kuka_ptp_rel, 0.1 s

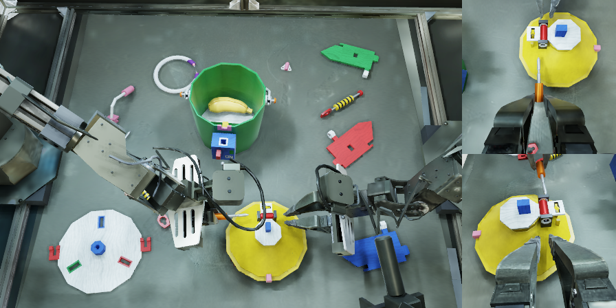R joints 33 5 56 52 -39 -27, -127 -91 71, -1 86 -51, 100 1 1, 9. L joints -23 10 25 25 32 -47, -127 46 76, 6 -46 -89, -100 -9 -2, 11. Camera -374 3 836, 44 2 -90, 3 -100 -1

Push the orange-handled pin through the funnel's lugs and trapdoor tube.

R: PTP_REL {A1 0.02, A2 0.07, A3 0.02, A4 -0.10, A5 -0.04, A6 0.10}
R: GRIP(7.7)
L: GRIP(0.0)
